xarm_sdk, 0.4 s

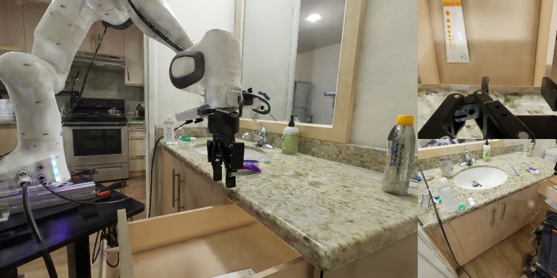R 196 -569 26, -5 -8 -100, 49 86 -10, 64. Camera -207 -820 192, 80 59 -14, 60 -80 3
arm.set_servo_cartesian([196.4, -569.1, 26.1, -174.4, -0.1, 150.2])
arm.set_gripper_position(616)

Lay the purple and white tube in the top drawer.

arm.set_servo_cartesian([300.1, -526.3, 97.8, -178.0, -0.7, 146.4])
arm.set_gripper_position(619)
